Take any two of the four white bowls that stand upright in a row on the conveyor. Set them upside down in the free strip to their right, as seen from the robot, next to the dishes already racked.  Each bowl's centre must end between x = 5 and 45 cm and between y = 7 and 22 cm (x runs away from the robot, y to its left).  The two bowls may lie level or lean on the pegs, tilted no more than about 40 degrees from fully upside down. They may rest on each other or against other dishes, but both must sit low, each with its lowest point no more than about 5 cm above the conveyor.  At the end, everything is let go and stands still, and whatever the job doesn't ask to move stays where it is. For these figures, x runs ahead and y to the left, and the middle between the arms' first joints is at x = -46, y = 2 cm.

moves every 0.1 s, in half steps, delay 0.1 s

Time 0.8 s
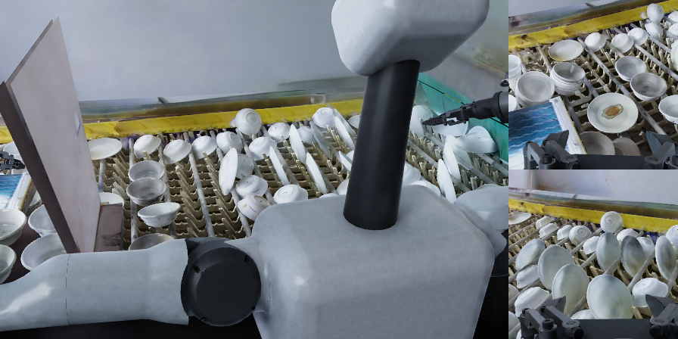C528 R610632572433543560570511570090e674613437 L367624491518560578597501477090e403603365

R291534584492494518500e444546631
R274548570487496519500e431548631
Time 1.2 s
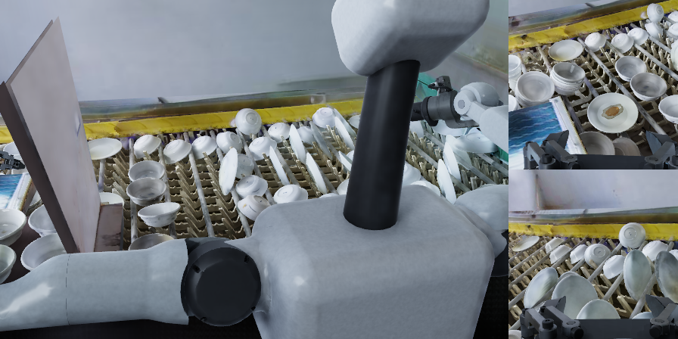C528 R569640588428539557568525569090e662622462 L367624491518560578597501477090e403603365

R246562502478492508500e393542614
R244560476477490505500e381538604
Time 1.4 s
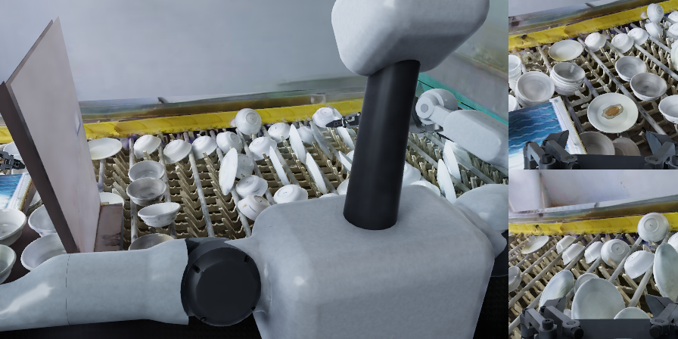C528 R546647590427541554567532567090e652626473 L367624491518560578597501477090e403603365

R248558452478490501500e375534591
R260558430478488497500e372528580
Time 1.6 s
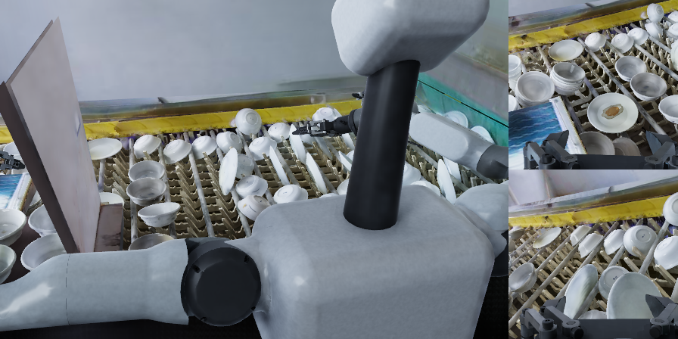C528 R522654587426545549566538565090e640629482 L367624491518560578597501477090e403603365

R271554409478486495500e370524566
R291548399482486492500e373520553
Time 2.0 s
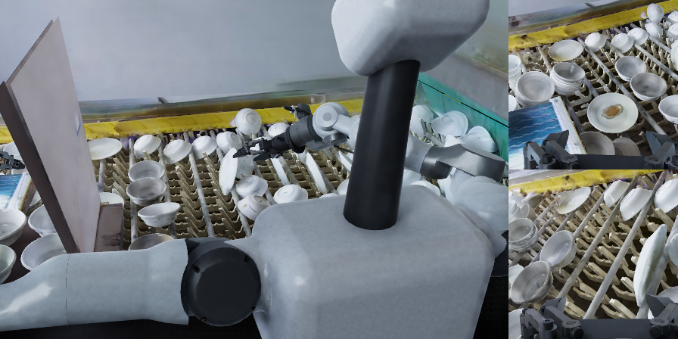C528 R483665568426556537564543564090e616634493 L367624491518560578597501477090e403603365

R362532389489486490500e401508520
R389526402491488489500e413506513
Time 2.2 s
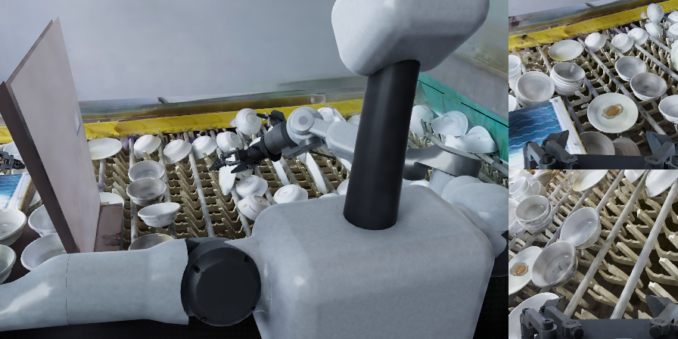C528 R469669558427560531563543564090e606635495 L367624491518560578597501477090e403603365

R412518416494490492500e430504508
R437510437496492494500e448502504
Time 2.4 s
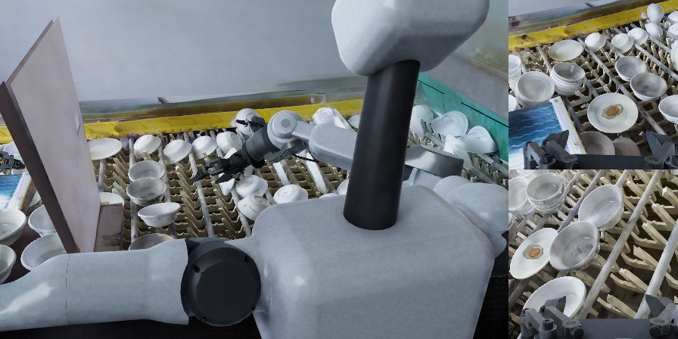C528 R460672549428564527563543565090e599635496 L367624491518560578597501477090e403603365

R465506461497496495500e470500503
R484500484e487498502
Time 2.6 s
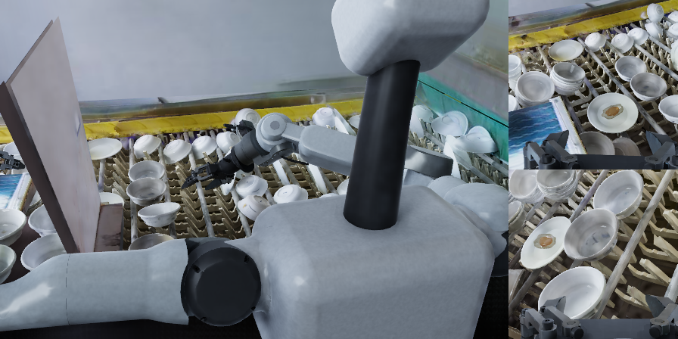C528 R457673545429566525562542566090e595635496 L367624491518560578597501477090e403603365

R495496496
hold
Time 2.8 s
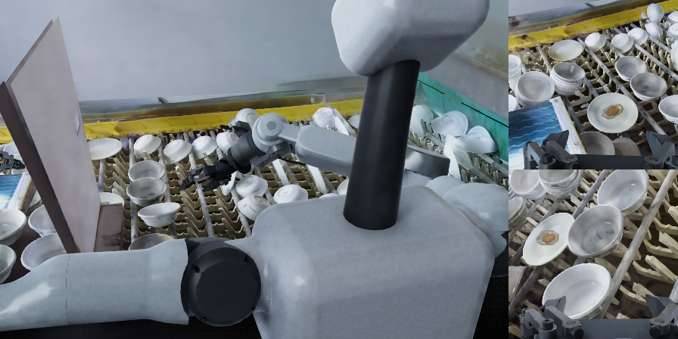C528 R456673544429566525562542566090e595635496 L367624491518560578597501477090e403603365

hold
hold
R484510511500502506460
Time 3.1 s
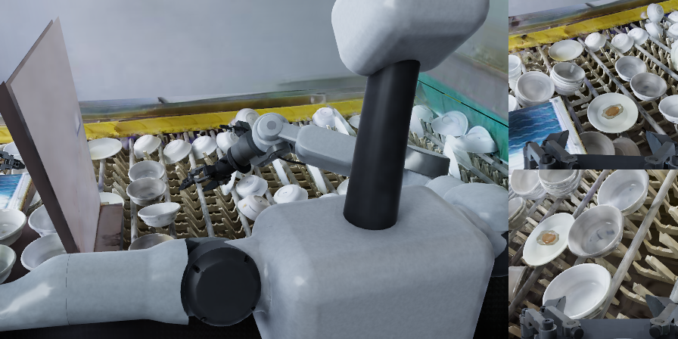C528 R456672544429566525562542566090e594635496 L367624491518560578597501477090e403603365

R468520521498504512460
R456544523496504513460e479500499
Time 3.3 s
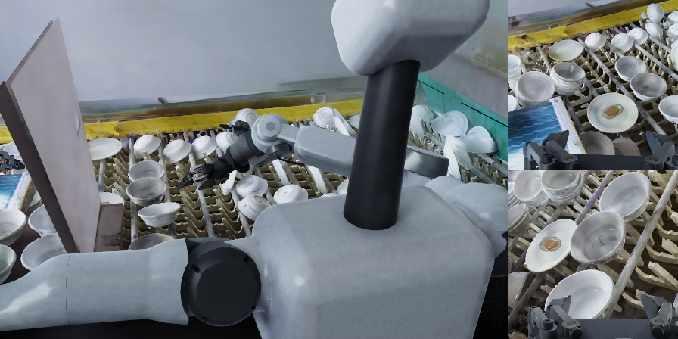C528 R453673547426562526561545565062e593636496 L367624491518560578597501477090e403603365

R449552525497504516477e472498501
R452556524498504512489
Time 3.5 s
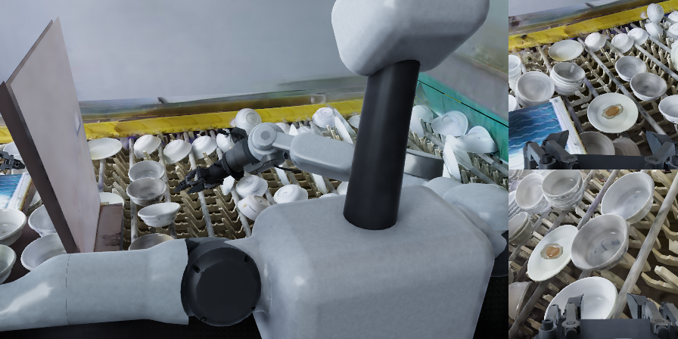C528 R447678549422557527559550564042e590637496 L367624491518560578597501477090e403603365

R450558517496504511500
R460556501497504508500
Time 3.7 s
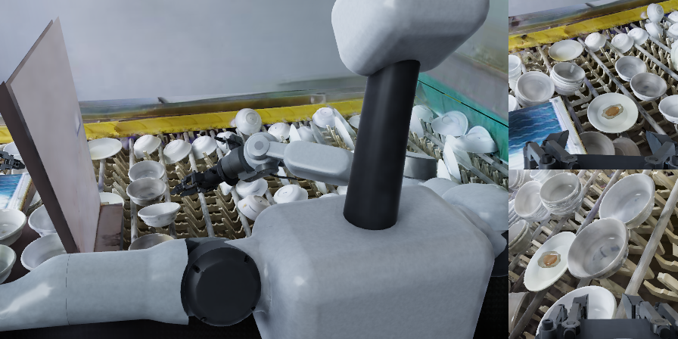C528 R442682552420554528557553562039e587638495 L367624491518560578597501477090e403603365

R472548495497502503500e476506496
R480532489e485494501
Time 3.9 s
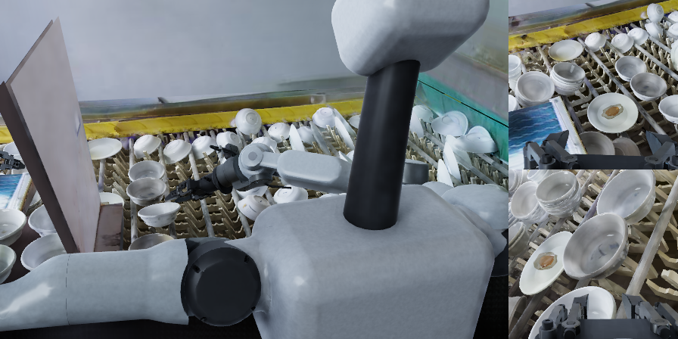C528 R439687551420552528557555561039e584640495 L367624491518560578597501477090e403603365

R489520496
R492506497502500501461
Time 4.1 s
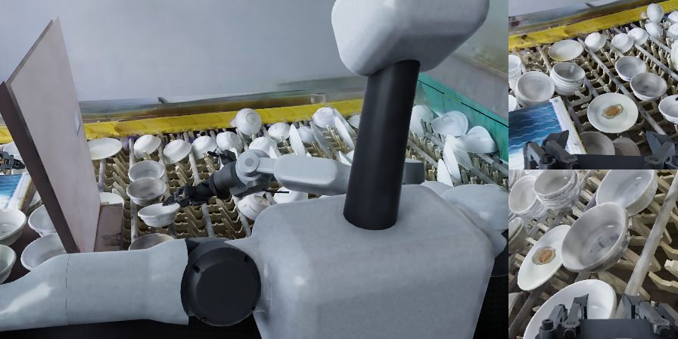C528 R438689551420553528557555561039e583639495 L367624491518560578597501477090e403603365

R496502499502500501461
R501504498500500500473
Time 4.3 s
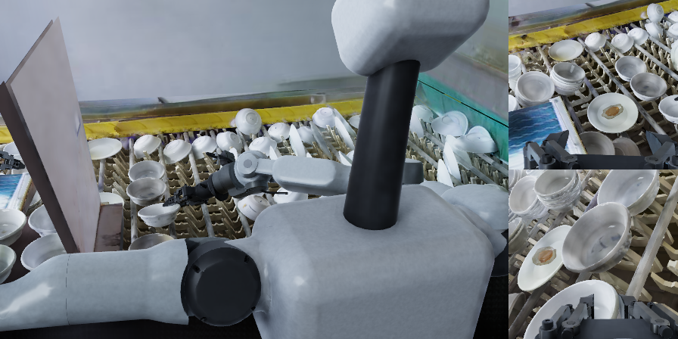C528 R438689551420552529557554561009e582639495 L367624491518560578597501477090e403603365

R499504496498498499492
R499504497498498499493
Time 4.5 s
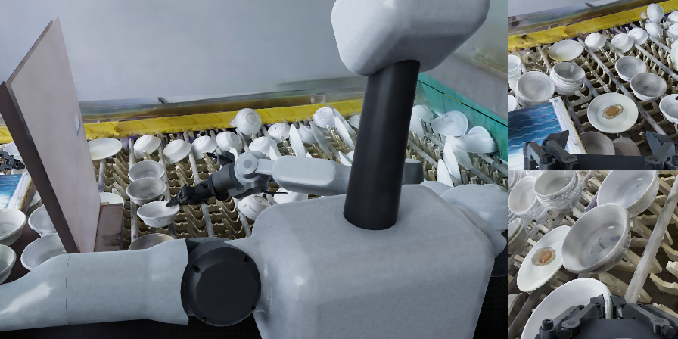C528 R438689551420552528557554561008e582639495 L367624491518560578597501477090e403603365

R499502497500500500493
R499502497500500500493
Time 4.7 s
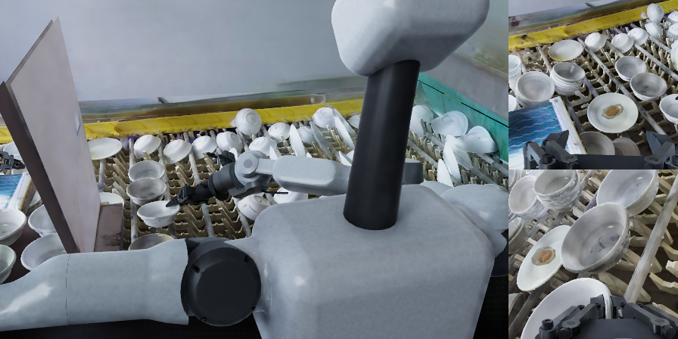C528 R438689552420553528557554561008e582639495 L367624491518560578597501477090e403603365

R499502496
hold
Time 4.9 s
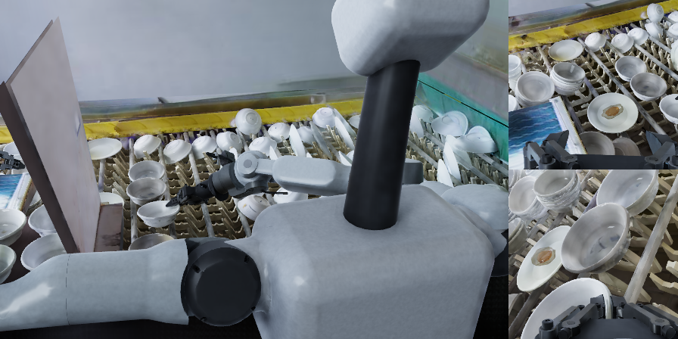C528 R438689551420552528557554561008e583639495 L367624491518560578597501477090e403603365

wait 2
R510474501511486497493
R521446507521472494493
R527420521538464494493
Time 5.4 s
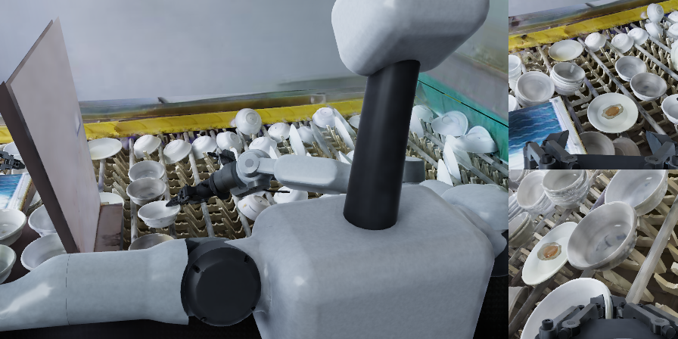C528 R439687548418553521550549571008e584636496 L367624491518560578597501477090e403603365

R528402541552460496493
R527410540558460496493e524406516
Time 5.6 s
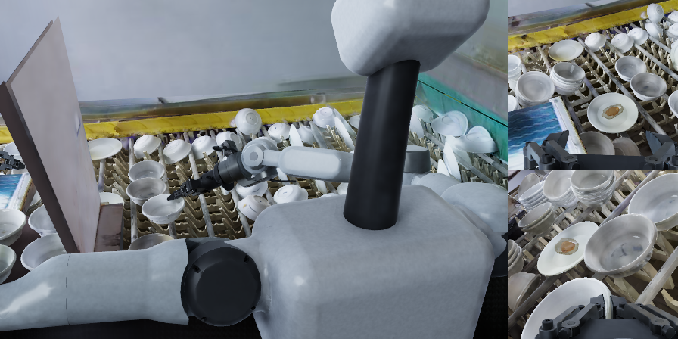C528 R441678550415550517537535586008e587628498 L367624491518560578597501477090e403603365

R522420541561464499493e519416513
R519430532563466500493
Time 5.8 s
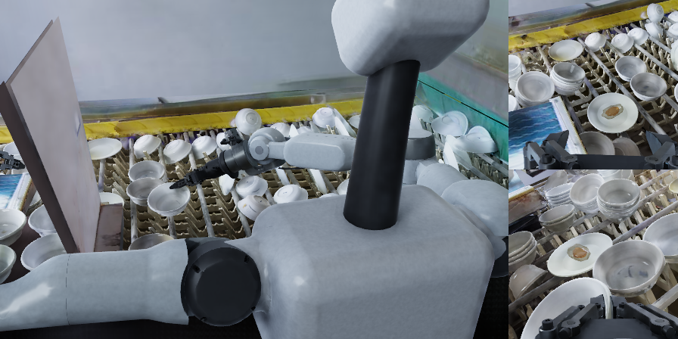C528 R442671553413547514524515596008e589621499 L367624491518560578597501477090e403603365

R515438526563468500493
R511446518565470503493
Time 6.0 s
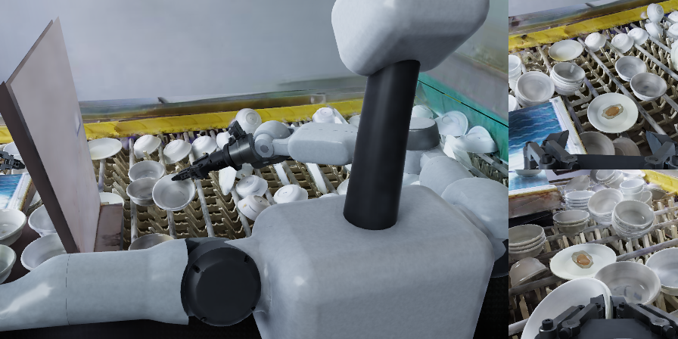C528 R443666554411544513511492599008e590616500 L367624491518560578597501477090e403603365

R508448515564472504493
R509458509565474503493
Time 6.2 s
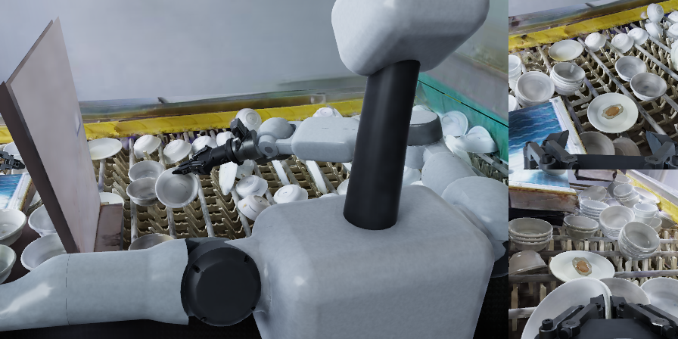C528 R444662555409539513500469595008e591613500 L367624491518560578597501477090e403603365

R509460505566476503493
R510468501568480504493
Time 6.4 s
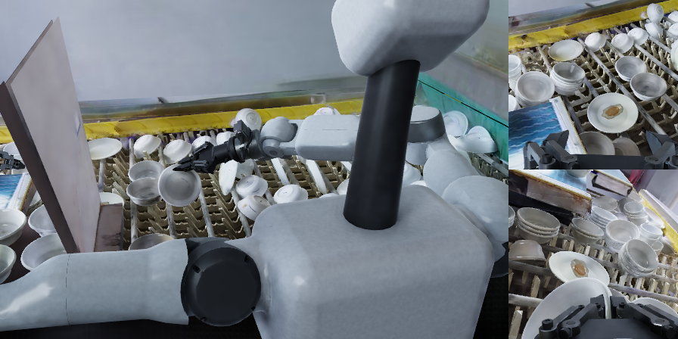C528 R444659555407535513492447584008e593611500 L367624491518560578597501477090e403603365

R511474499568482504493
R510482495568484504493
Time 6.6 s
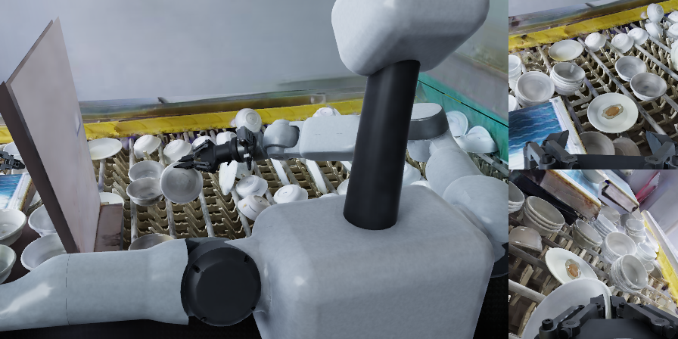C528 R445658555406531515487427567008e594609500 L367624491518560578597501477090e403603365

R510486495571488503493
R509498491570494500493
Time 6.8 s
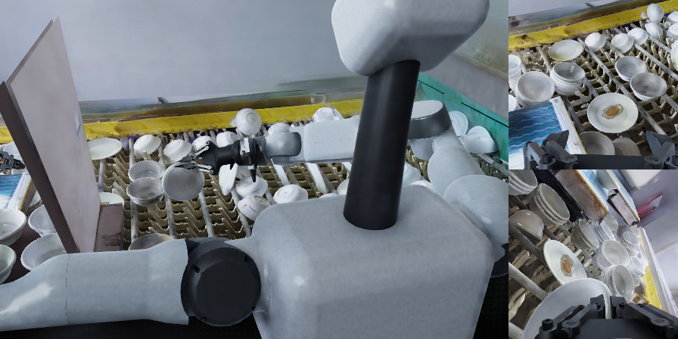C528 R446657554405526518485412545008e595608499 L367624491518560578597501477090e403603365

R508506490568498499493
R501520490569504496493
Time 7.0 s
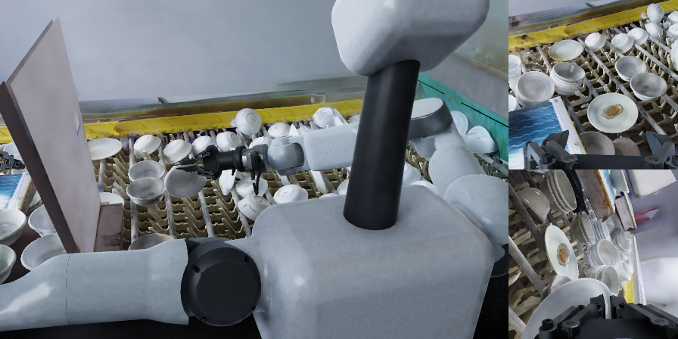C528 R446658553405521524484404522008e596607499 L367624491518560578597501477090e403603365

R496532492568510491493
R486536485554512490493
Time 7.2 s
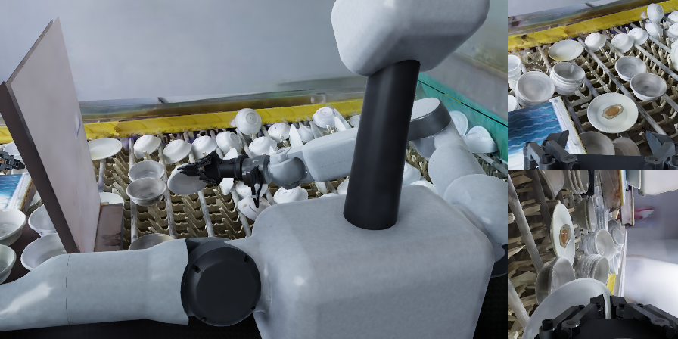C528 R447661555408517534481402497008e594607499 L367624491518560578597501477090e403603365

R484538486540514492493
R482530490527510494493
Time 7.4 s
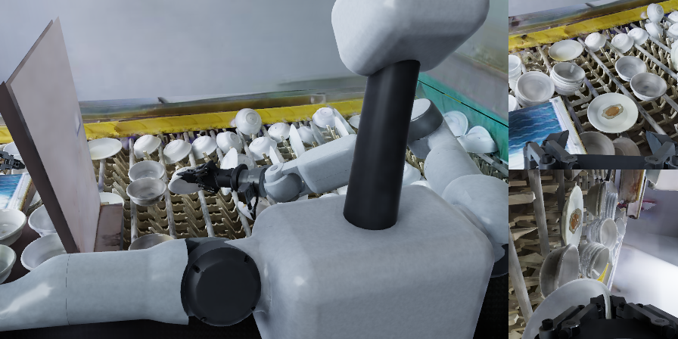C528 R446665554411514543477404483008e590608500 L367624491518560578597501477090e403603365

R484524492519508494493
R490504499509506497493
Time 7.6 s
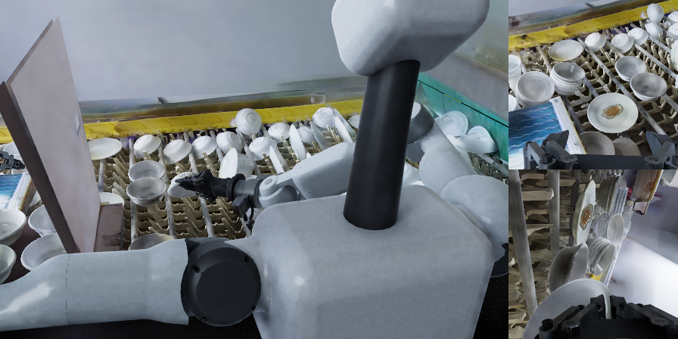C528 R445669553413513547474406477008e587610500 L367624491518560578597501477090e403603365

R493494496e502510501
R497488501e508510501
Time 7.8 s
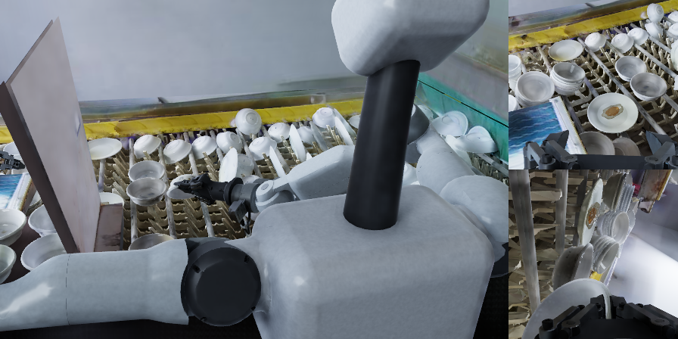C528 R444670552413514547472407477008e586611500 L367624491518560578597501477090e403603365

R502488507
R501490509
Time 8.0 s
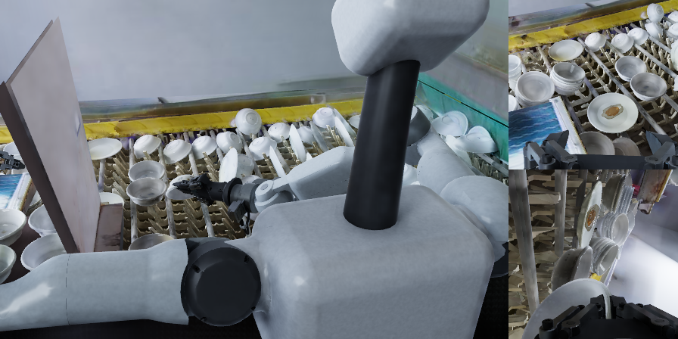C528 R444670552413514547473407477008e586611500 L367624491518560578597501477090e403603365

R500488506
R501490504
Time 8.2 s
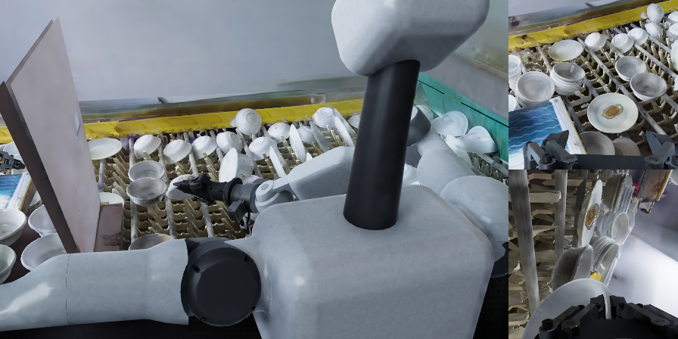C528 R444669553413514547473407477008e587611500 L367624491518560578597501477090e403603365

R499490502
R499492502
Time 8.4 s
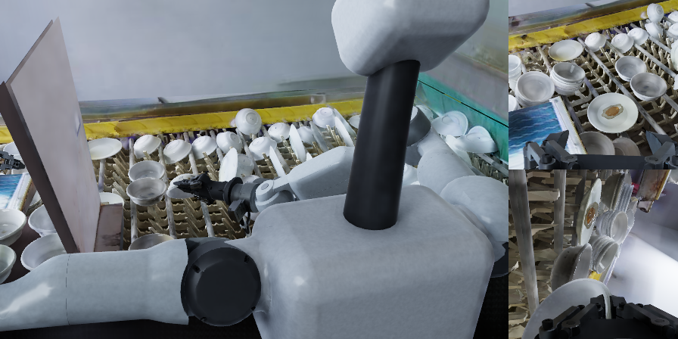C528 R444669553413513547473406477008e587611500 L367624491518560578597501477090e403603365

R499496502
hold
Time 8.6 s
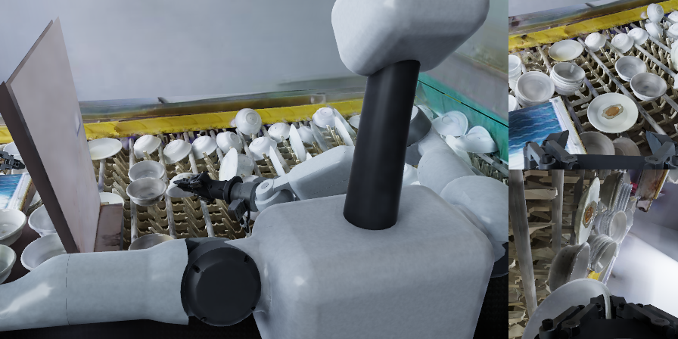C528 R444668553413513547473406477008e587611500 L367624491518560578597501477090e403603365

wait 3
R500520500
R500540500499500504493
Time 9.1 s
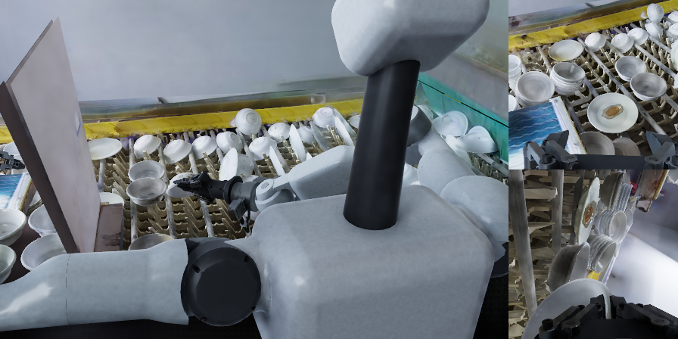C528 R444668554413512547474406476008e586612500 L367624491518560578597501477090e403603365

R501552496
R500552494
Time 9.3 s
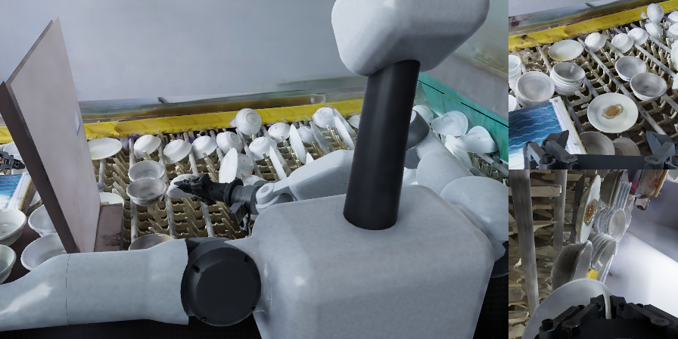C528 R445673554413511547475406477008e586615499 L367624491518560578597501477090e403603365

R497536495
R497528495
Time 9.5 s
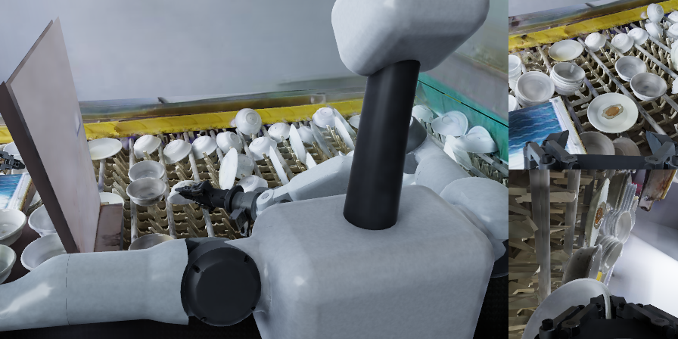C528 R445676554413511547475406477008e585617499 L367624491518560578597501477090e403603365

R498522493e503524499
R498518493e507524498
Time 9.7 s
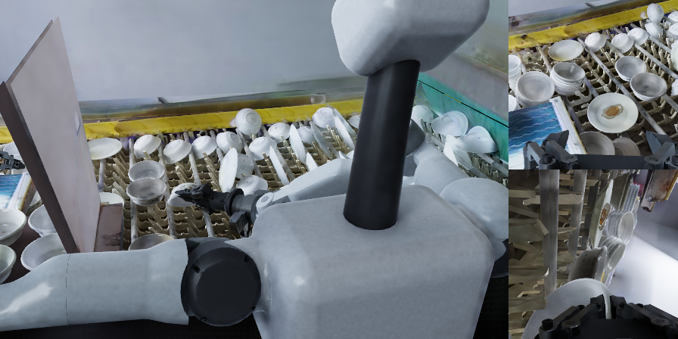C528 R444678553412511547475406476008e585619499 L367624491518560578597501477090e403603365

R501514496497500497514
R504510495496500494505
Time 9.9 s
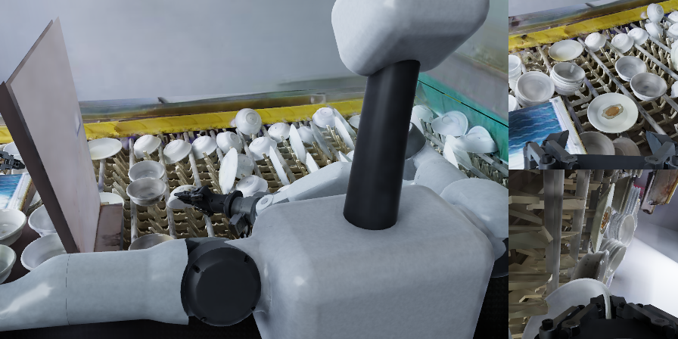C528 R444679553412512547475406477009e586620499 L367624491518560578597501477090e403603365

R505514491494500492509
R504518487493500489500
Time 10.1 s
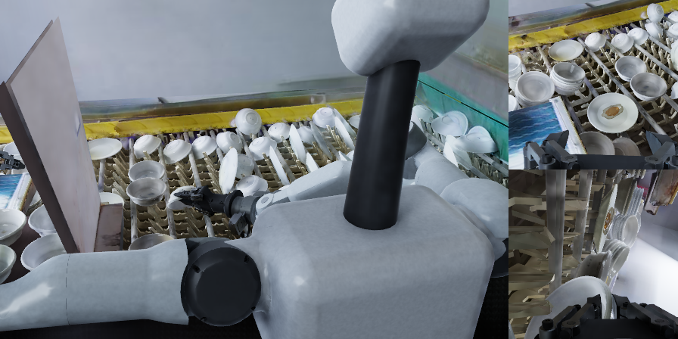C528 R445679552413515547472406478015e586619499 L367624491518560578597501477090e403603365

R504520482492500485509
R504518480491500482507
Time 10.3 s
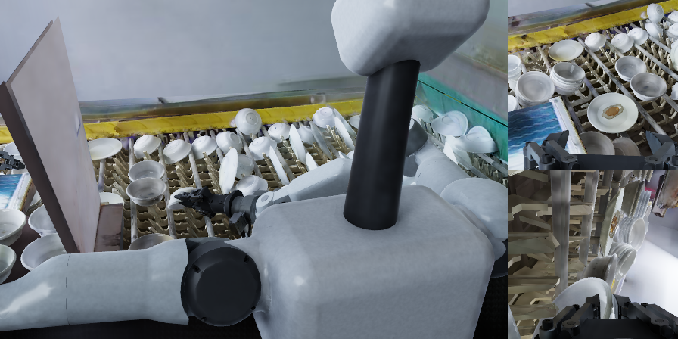C528 R445682551414521546467407481019e586617499 L367624491518560578597501477090e403603365

R506518477491500482511e508484501
R505520472491500484508e510488501
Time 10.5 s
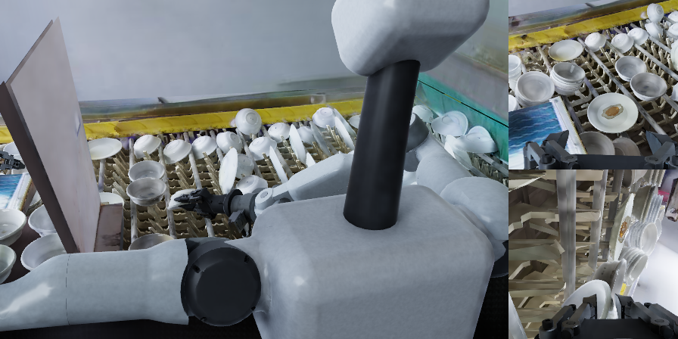C528 R446683549416528546461409484025e587615500 L367624491518560578597501477090e403603365

R507518466490500486506
R511516461492500487500
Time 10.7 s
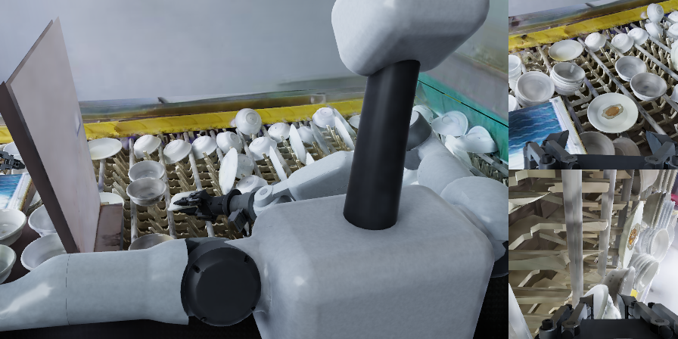C528 R446685546417534545457411487029e587613500 L367624491518560578597501477090e403603365

R513506456495500490500
R514504452497500495500
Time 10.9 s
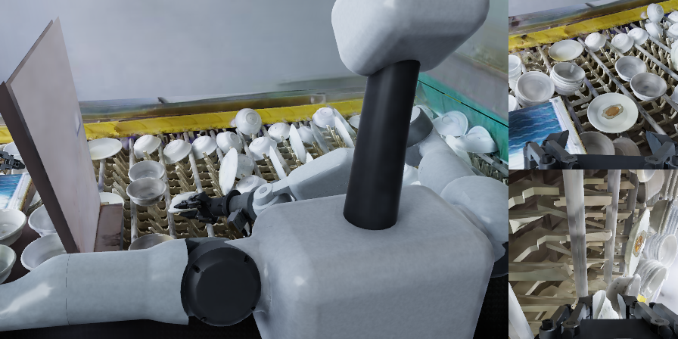C528 R447686542419538544453412489030e588611500 L367624491518560578597501477090e403603365

R513490449
R515482448
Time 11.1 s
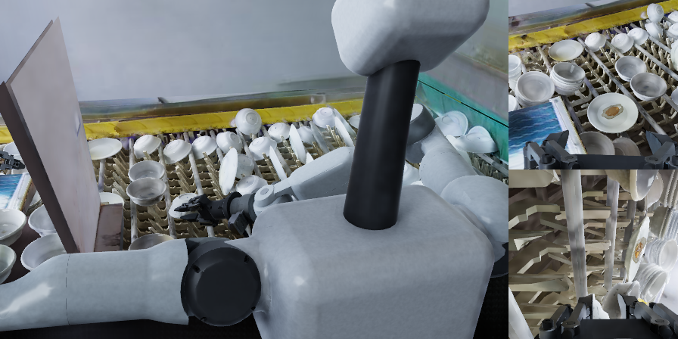C528 R448684537419538544453412489030e589609500 L367624491518560578597501477090e403603365

R520476454480494504500
R526474460461490510500
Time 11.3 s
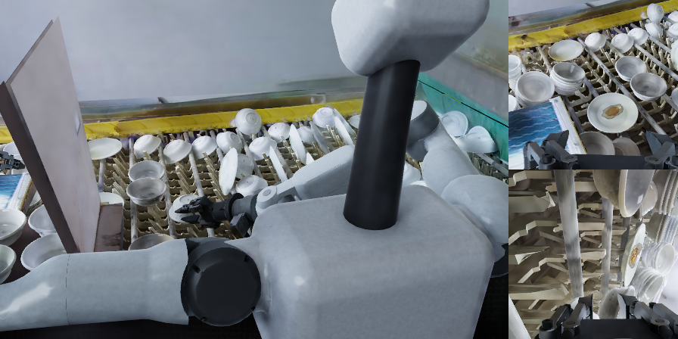C528 R449682530417540539454411493030e593608500 L367624491518560578597501477090e403603365

R539466471438500515500
R542464463418506517500
